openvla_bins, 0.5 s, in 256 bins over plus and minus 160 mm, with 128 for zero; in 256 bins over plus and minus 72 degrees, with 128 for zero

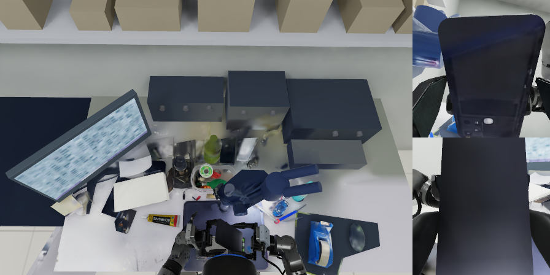R 88 330 894, -99 -10 4, 11 -79 60, 77. L 55 316 877, 81 -29 -51, -8 80 -59, 81. Camera 1129, 1 -43 -90

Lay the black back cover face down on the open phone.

129 127 138 133 132 123 186 96 134 138 125 119 126 255
